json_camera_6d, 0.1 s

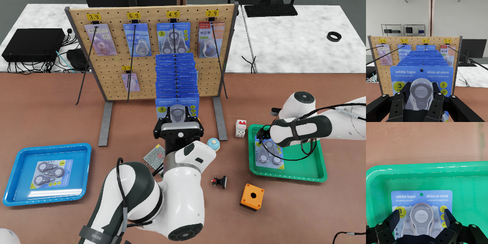R 412 102 1118, 0 55 84, 99 11 -7, 89. L -16 -31 700, -5 -72 69, 100 -4 3, 47. Camera 1010, 0 -55 -84
{"right": {"position": [0.412, 0.102, 1.118], "rotation": [0.134, -0.830, 0.542, 0.991, 0.113, -0.072], "gripper": 0.089}, "left": {"position": [-0.016, -0.031, 0.700], "rotation": [-0.008, -0.691, -0.723, 0.999, -0.040, 0.027], "gripper": 0.047}}

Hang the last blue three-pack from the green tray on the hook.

{"right": {"position": [0.412, 0.102, 1.118], "rotation": [0.134, -0.830, 0.541, 0.991, 0.114, -0.072], "gripper": 0.085}, "left": {"position": [-0.016, -0.031, 0.700], "rotation": [-0.008, -0.690, -0.724, 0.999, -0.040, 0.027], "gripper": 0.007}}
